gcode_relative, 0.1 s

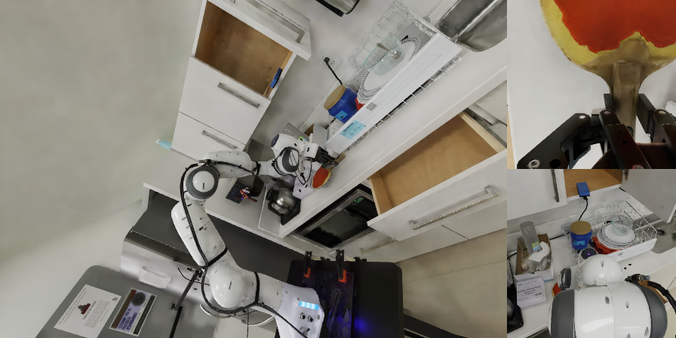R 646 -54 65, 22 7 -97, 92 31 23, 28. Camera -12 -768 574, 50 85 -16, 30 -35 -89

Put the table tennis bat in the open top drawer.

G91 G1 X0.3 Y0.4 Z0.3 A0.0 B0.0 C0.0 S0.0
